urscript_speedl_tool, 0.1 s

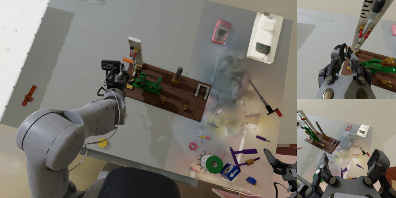R 465 711 -10, -12 26 96, 99 -2 13, 121. L -120 831 330, 6 38 92, 100 -2 -6, 4. Camera 1031, 0 98 21, 100 0 0

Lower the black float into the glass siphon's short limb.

speedl(in_tool([0.000, 0.000, 0.000, 0.00, 0.00, 0.00]), a=5) # right
rq_move(0) # right
speedl(in_tool([-0.005, 0.069, -0.037, -0.01, -0.01, -0.02]), a=5) # left
rq_move(255) # left
